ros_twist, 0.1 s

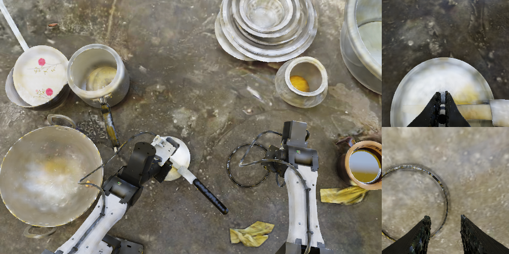R 372 -197 72, 7 -1 -100, -23 -97 -1, 33. L 320 129 77, 59 -32 -75, -43 -90 5, 8. Camera 186 22 1095, 22 6 -97, 26 -97 0

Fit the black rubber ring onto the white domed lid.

right_twist: {linear: {x: -0.092, y: 0.008, z: -0.046}, angular: {x: 0.04, y: 0.44, z: -0.02}}
right_gripper: {position: 0.033}
left_twist: {linear: {x: 0.000, y: 0.000, z: 0.000}, angular: {x: 0.05, y: -0.01, z: 0.00}}
left_gripper: {position: 0.000}
